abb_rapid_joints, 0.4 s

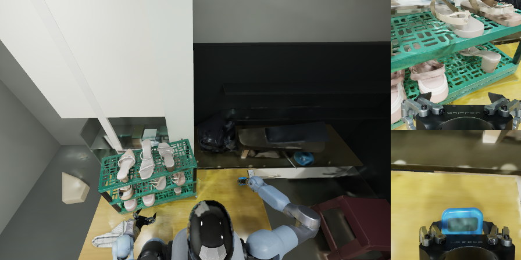R joints -11 29 -46 84 93 -31 23, 569 -371 61, 50 3 -87, 7 -100 0, 72. L joints 112 -76 -73 -135 -18 34 39, 293 345 219, 77 -19 -61, -24 -97 -1, 103. Camera -99 44 1394, 69 -2 -72, -2 -100 0
T_ROB_R: MoveAbsJ [-10.5,29.3,-46.1,84.1,93.4,-31.3,22.9], vmax, fine, tool0;
T_ROB_R: g_MoveTo 72.3;
T_ROB_L: MoveAbsJ [112.2,-76.3,-72.6,-134.9,-18.2,34.1,38.5], vmax, fine, tool0;
T_ROB_L: g_MoveTo 103.4;

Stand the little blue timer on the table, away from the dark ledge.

T_ROB_R: MoveAbsJ [-11.6,24.0,-48.8,96.2,97.0,-27.3,29.7], vmax, fine, tool0;
T_ROB_R: g_MoveTo 60.2;
